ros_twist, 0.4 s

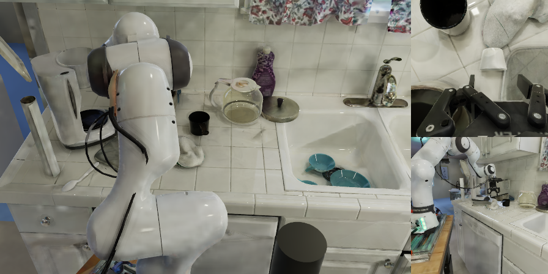R 564 404 259, 4 -24 -97, -100 -2 -4, 73. Camera -381 -305 1095, 69 37 -62, 48 -88 0

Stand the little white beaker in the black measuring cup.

twist: {linear: {x: -0.003, y: -0.012, z: -0.037}, angular: {x: -0.08, y: 0.00, z: -0.01}}
gripper: {position: 0.073}
